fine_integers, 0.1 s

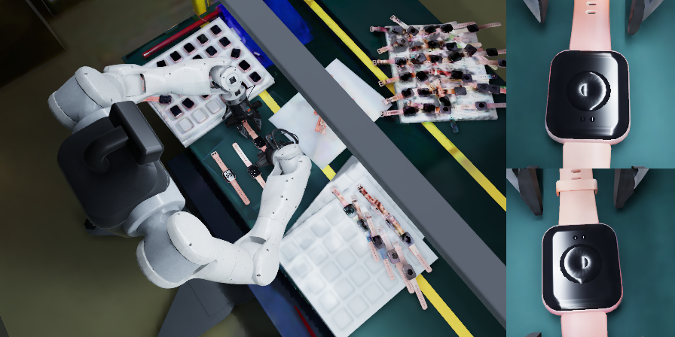R 386 15 19, 3 56 -83, 100 -4 1, 41. L 384 108 12, 2 -56 -83, -100 -2 0, 39. Camera 90 -350 1278, 16 26 -95, 83 -56 -1
38642,1482,1854,-19240,-18507,-5969,4092,38373,10844,1245,19068,-18623,5897,3878

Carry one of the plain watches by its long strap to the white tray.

38478,1565,1345,-19220,-18523,-5924,4042,38339,10974,1720,19056,-18636,5906,3986
